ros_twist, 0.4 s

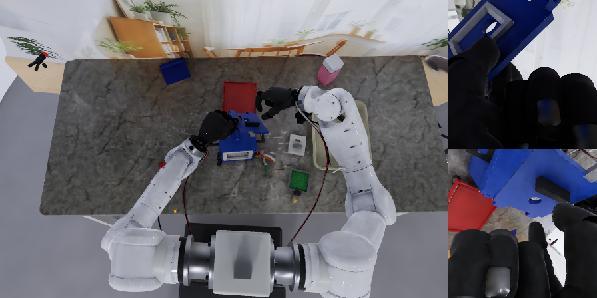R 481 -67 268, -47 71 -52, -88 -32 36, 20, tips -7 -129 210, 0 -150 197, -25 -123 111, 3 -113 108, 6 -116 93. L 457 7 229, 16 -92 -36, 59 -20 78, 6, tips 26 147 190, 31 155 179, -4 137 98, 19 125 96, 23 129 78. Camera -14 32 1277, 34 2 -94, 4 -100 0

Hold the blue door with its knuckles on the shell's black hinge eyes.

right_twist: {linear: {x: -0.006, y: 0.063, z: -0.016}, angular: {x: 0.17, y: -0.42, z: -0.03}}
right_gripper: {position: 0.024}
right_thumb: {thumb_x: 0.000, thumb_y: 0.000, thumb_z: 0.000}
right_index: {index_x: 0.000, index_y: 0.000, index_z: 0.000}
right_middle: {middle_x: 0.000, middle_y: 0.000, middle_z: 0.000}
right_ring: {ring_x: 0.000, ring_y: 0.000, ring_z: 0.000}
right_little: {little_x: 0.000, little_y: 0.000, little_z: 0.000}
left_twist: {linear: {x: -0.022, y: 0.124, z: 0.011}, angular: {x: -0.29, y: 0.23, z: 0.11}}
left_gripper: {position: 0.000}
left_thumb: {thumb_x: 0.000, thumb_y: 0.000, thumb_z: 0.000}
left_index: {index_x: 0.000, index_y: 0.000, index_z: 0.000}
left_middle: {middle_x: 0.000, middle_y: 0.000, middle_z: 0.000}
left_ring: {ring_x: 0.000, ring_y: 0.000, ring_z: 0.000}
left_little: {little_x: 0.000, little_y: 0.000, little_z: 0.000}
